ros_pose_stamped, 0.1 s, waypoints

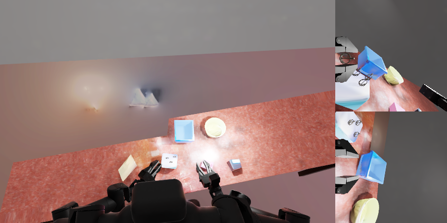R 271 -224 168, 91 28 -31, 29 -96 0, 33. L 296 16 119, 75 -66 -9, -53 -51 -67, 22. Camera 37 -30 1344, 43 -2 -90, -6 -100 0
right_pose: {position: {x: 0.2707, y: -0.2238, z: 0.1677}, orientation: {x: -0.801, y: -0.120, z: -0.580, w: 0.085}}
right_gripper: {position: 0.0328}
left_pose: {position: {x: 0.2962, y: 0.0160, z: 0.1190}, orientation: {x: -0.550, y: 0.495, z: -0.673, w: 0.007}}
left_gripper: {position: 0.0217}

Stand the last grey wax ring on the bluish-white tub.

right_pose: {position: {x: 0.2706, y: -0.2246, z: 0.1677}, orientation: {x: -0.801, y: -0.122, z: -0.579, w: 0.086}}
right_gripper: {position: 0.0339}
left_pose: {position: {x: 0.2952, y: 0.0042, z: 0.1125}, orientation: {x: -0.590, y: 0.421, z: -0.688, w: 0.002}}
left_gripper: {position: 0.0182}
